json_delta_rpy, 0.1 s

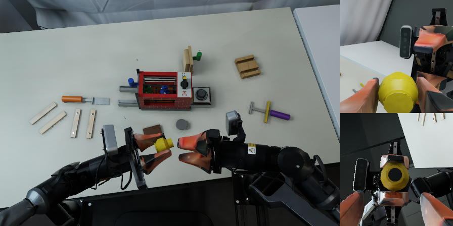R 102 -65 311, 28 92 -27, -35 -16 -92, 56. L 123 -13 296, 20 -98 9, -91 -16 38, 38. Camera 6 -2 869, 32 -7 -94, -14 -99 2

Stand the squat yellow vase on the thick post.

{"right": {"position": {"x": 3.6, "y": 6.9, "z": -0.9}, "rotation": {"roll": 0.0, "pitch": -0.2, "yaw": -0.4}}, "left": {"grip": 0.26}}
